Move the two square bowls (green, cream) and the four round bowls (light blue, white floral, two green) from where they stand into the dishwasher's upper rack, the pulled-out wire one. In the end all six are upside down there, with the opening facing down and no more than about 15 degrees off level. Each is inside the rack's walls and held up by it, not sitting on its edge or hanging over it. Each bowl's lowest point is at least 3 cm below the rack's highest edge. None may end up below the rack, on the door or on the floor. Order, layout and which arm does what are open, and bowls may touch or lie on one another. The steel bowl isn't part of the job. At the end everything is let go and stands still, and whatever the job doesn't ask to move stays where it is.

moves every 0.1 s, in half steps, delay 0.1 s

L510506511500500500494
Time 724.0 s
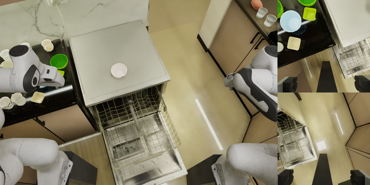C564 R625730372500600498600500499078e622644257 L385731374497600499600503498079e385645259

L518514519500502498487
L546532548499504496487
L574552576498506491487
L603574608495506488487
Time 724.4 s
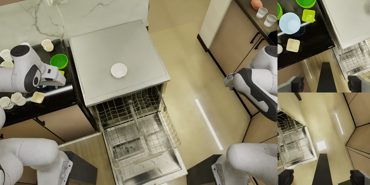C564 R625730372500600498600500499078e622644257 L389733377498600501600502496053e385643265

L623592629493506488487
L631604644491506487491
L636610651491506487500
L635612653491506485500
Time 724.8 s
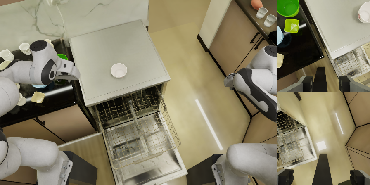C564 R625730372500600498600500499078e622644257 L406743394504600501600496491037e387639288

L635612655491506485500
L635610655492506484500
L635608655494506484500
L635608655496506484500
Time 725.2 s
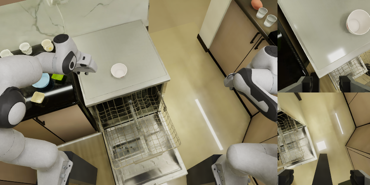C564 R625730372500600498600500499078e622644257 L424757413510599498599490486037e392643318

L637608655496506484500
L629612645498506485500
L621614637498504485500
L595606608497502487500
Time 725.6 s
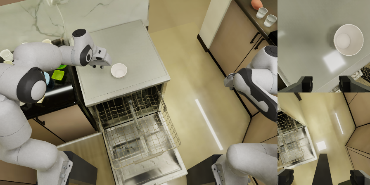C564 R625730372500600498600500499078e622644257 L442770432516599497597484482037e398655340

L572594586499500489500
L546564557499500494500
L528536538
L517514523
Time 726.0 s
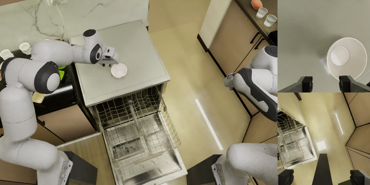C564 R625730372500600498600500499078e622644257 L449782441519598495596481481037e401665352

L513502515
L510502511
L509504506
L507506504
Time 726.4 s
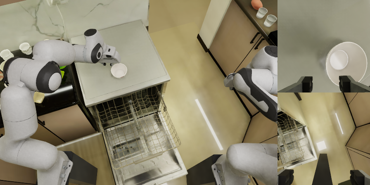C564 R625730372500600498600500499078e622644257 L450781442519598496596480481037e402667353

L505508503
L503506503
L503504503
hold
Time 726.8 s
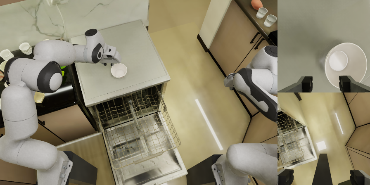C564 R625730372500600498600500499078e622644257 L451782443520598496596480481037e402668354

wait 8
L500506500
L502514500
L506538499
L511560499
